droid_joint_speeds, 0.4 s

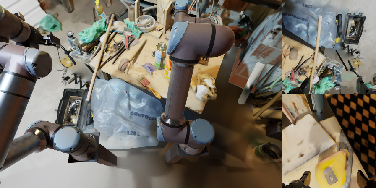R joints 79 -55 85 -128 -97 -136, 720 -336 78, 10 -13 -99, -81 -59 0, 87. L joints 73 -126 112 -102 -82 -15, 372 371 426, 47 1 -88, 0 100 1, 88. Camera -177 -30 962, 47 -1 -89, -5 -100 -2

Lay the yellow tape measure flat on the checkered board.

[0.02, 0.01, -0.01, -0.01, -0.02, -0.04, 0.00, 0.00, 0.00, 0.00, 0.00, 0.00, 0.00, 0.00]
